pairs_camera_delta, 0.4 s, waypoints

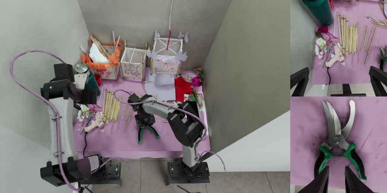R 0 168 932, 2 57 82, 98 -19 11, 23. L -276 3 732, -2 9 100, 100 2 2, 90. Camera 932, 1 -53 -85

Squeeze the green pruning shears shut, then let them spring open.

R: position x=-2 y=-10 z=-8 rotation rx=+2.1 ry=-3.2 rz=-1.5 grip=+1 | L: position x=+0 y=+0 z=+0
